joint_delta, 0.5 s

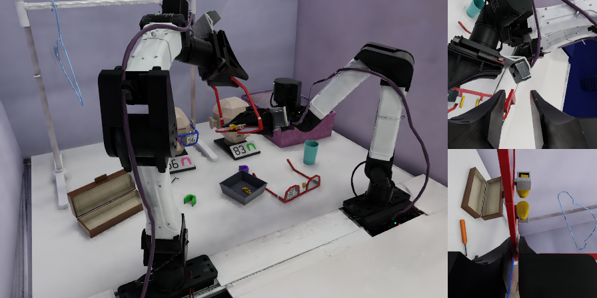R joints 35 94 38 54 -65 -72, 248 38 221, -17 99 0, 33 6 94, 4. L joints -29 77 90 -47 51 -18, 207 37 377, 7 -93 -35, -66 -31 69, 29. Camera -466 417 610, 78 -39 -49, -45 -89 1

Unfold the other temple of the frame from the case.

R500500500500500499496 L397442530474402673501
